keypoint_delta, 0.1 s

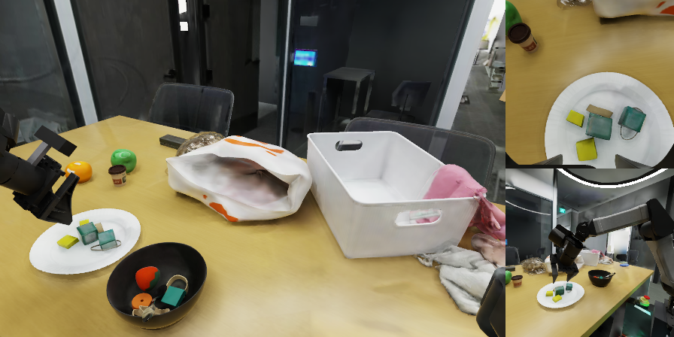R -413 387 520, 28 77 57, 82 12 -56, 62. Camera 483, 1 46 89, 100 -1 0

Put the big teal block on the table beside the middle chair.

R503517501511507491502500493
